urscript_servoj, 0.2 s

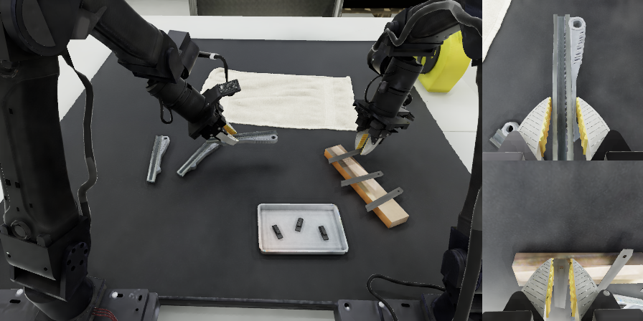R joints 2 125 88 -64 -14 61, 362 -223 41, -17 23 -96, -88 -47 4, 12. L joints -13 109 62 -22 37 56, 349 63 75, 12 -65 -75, -98 -19 2, 22. Camera -185 19 509, 73 3 -69, 4 -100 0
servoj([0.0277, 2.1755, 1.5388, -1.1117, -0.2390, 1.0696]) # right
rq_move(220) # right
servoj([-0.2192, 1.9026, 1.0755, -0.3880, 0.6442, 0.9837]) # left
rq_move(193) # left

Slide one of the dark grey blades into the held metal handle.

servoj([0.1189, 2.1510, 1.6647, -1.1455, -0.2630, 1.3676]) # right
rq_move(255) # right
rq_move(255) # left
